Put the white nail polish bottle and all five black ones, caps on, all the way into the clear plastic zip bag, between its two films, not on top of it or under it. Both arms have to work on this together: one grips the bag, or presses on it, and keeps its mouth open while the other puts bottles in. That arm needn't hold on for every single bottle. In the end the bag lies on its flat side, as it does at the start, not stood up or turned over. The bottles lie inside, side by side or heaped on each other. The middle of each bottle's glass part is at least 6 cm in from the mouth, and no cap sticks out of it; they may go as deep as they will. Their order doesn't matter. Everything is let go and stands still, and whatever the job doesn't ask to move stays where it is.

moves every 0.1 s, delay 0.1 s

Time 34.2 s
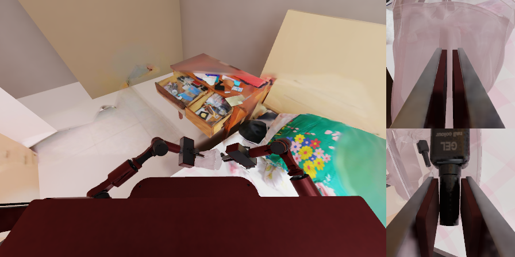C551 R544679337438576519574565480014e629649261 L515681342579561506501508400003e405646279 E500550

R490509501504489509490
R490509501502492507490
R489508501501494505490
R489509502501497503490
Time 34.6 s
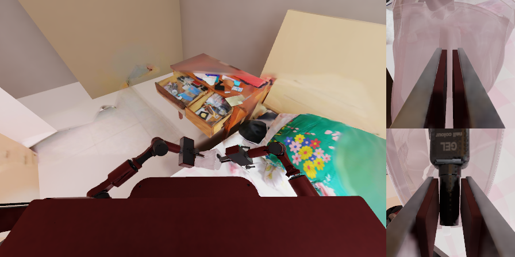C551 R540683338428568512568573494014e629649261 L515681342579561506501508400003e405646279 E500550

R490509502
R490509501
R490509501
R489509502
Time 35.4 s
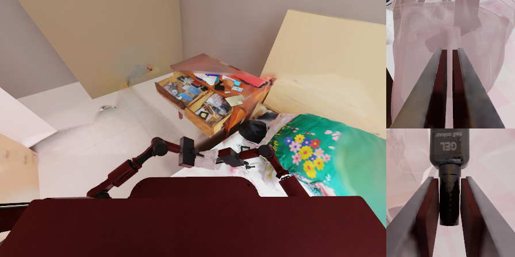C551 R531691339426566511566575495014e622651261 L515681342579561506501508400003e405646279 E500550

R498501500500500500513
hold
hold
hold
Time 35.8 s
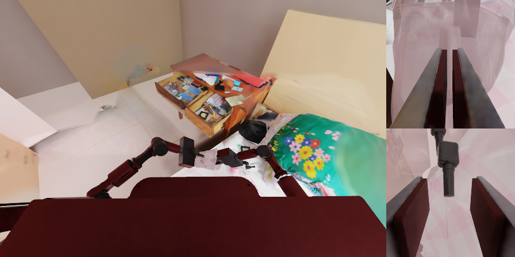C551 R530691339426566511566575495028e621651262 L515681342579561506501508400003e405646279 E500550

hold
R513488499
R526477497
R532474499501497498500
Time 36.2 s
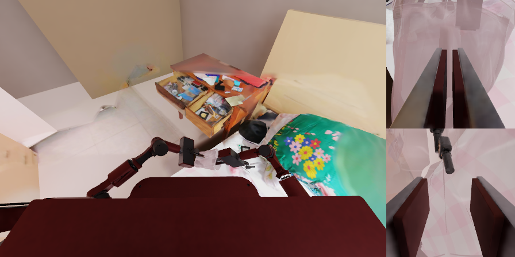C551 R533689338426567511567574495028e624650262 L515681342579561506501508400003e405646279 E500550

R533474502501495496500
R534473507501492494515
R535473510502490493515
R537472513502488492516
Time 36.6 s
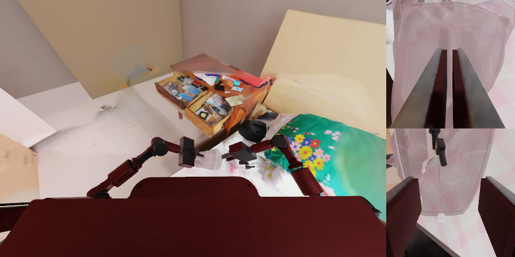C551 R548677340430571505572570503041e633645269 L515681342579561506501508400003e405646279 E500550

R538472514502487491513
R521484508501493494500
R505495503
hold
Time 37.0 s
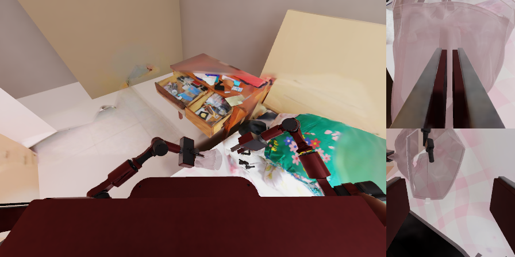C551 R559668345437578498577563515055e638638280 L515681342579561506501508400003e405646279 E500550

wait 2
R500504501501498499500e499500501
R499514501502495496500e496499505
R499525501503490492500e493499509
R500535501504485489500e490497514
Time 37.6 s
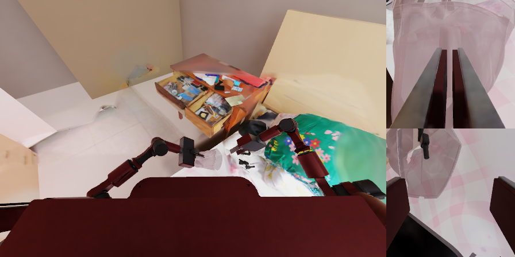C551 R559672344440580496578559520055e637637282 L515681342579561506501508400003e405646279 E500550

R503543502506481486500e488496517
R508548502506477483500e486495519
R514549503506475481500e484494522
R522545506505473480500e484492522
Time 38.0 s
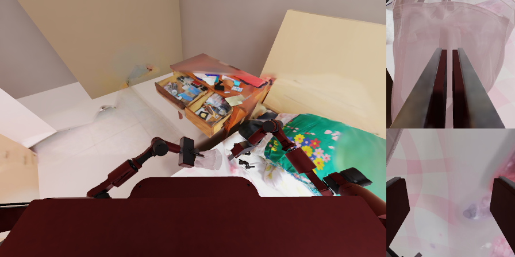C551 R562692345463592488578538550055e632635289 L515681342579561506501508400003e405646279 E500550

R529541508504471478500e483490523
R534534512503472478500e484490522
R538526514502474480500e487490519
R537517516501477482500e489490517
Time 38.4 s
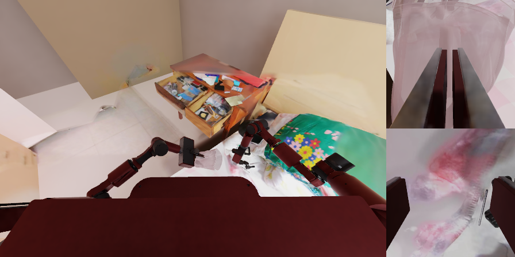C551 R575709348499599486557512582055e625632298 L515681342579561506501508400003e405646279 E500550

R534510515501481484500e490491514
R526504513500486487500e493493510
R515501508500492493500e495496507
R505500503500497498500e499499502
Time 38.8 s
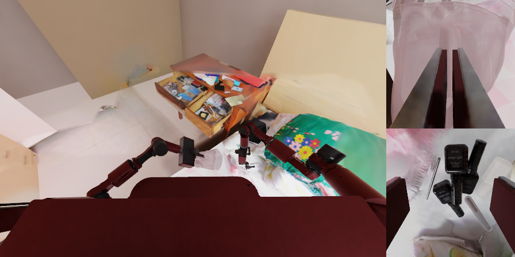C551 R587713354523597490535501594055e621628303 L515681342579561506501508400003e405646279 E500550

hold
hold
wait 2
R505502499500500500494
R510504497500500500494
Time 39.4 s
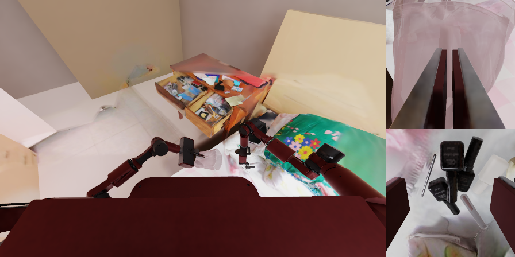C551 R588713355525596490534501594053e621628303 L515681342579561506501508400003e405646279 E500550

R512505496500500500491
R512505496500500500492e501512486
R513504496500500500491e499514484
R513506494500501500492
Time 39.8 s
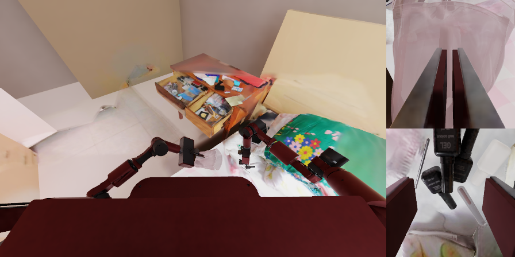C551 R594715354525596491533500594042e623630300 L515681342579561506501508400003e405646279 E500550

R512506495500501499490
R511505496500500499492
R507508498
R505510499
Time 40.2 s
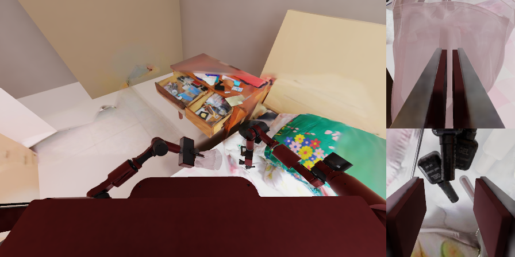C551 R598717352526596491534500594032e625633297 L515681342579561506501508400003e405646279 E500550

R503512499e494507494
R500514499e491508494
R499514499
R500513500
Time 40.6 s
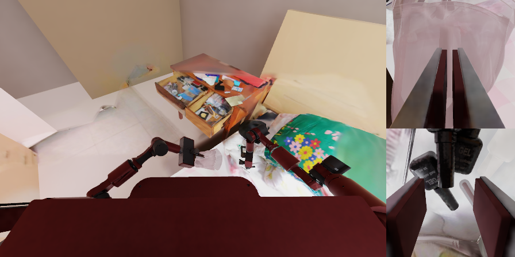C551 R600722352526596491534500594032e623635295 L515681342579561506501508400003e405646279 E500550

R500512500
R499511500
R499506500500500500469
R500502500500500500469
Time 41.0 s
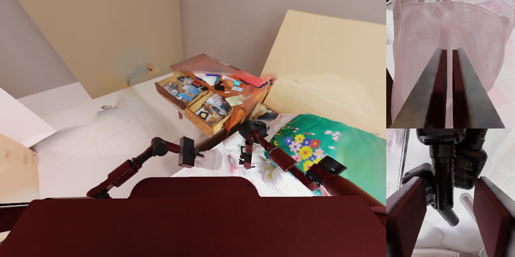C551 R599727352525596491534500594023e621635295 L515681342579561506501508400003e405646279 E500550

R500501499500500500487
R500500500500500500487
R500500500500500500487
R500487500
R500473500
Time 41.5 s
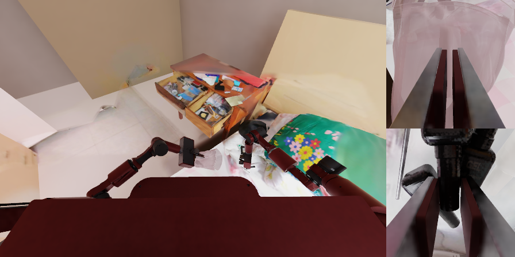C551 R599726351526596491534500594014e622635295 L515681342579561506501508400003e405646279 E500550

R501468500
R501468500
R501482500
R500496500
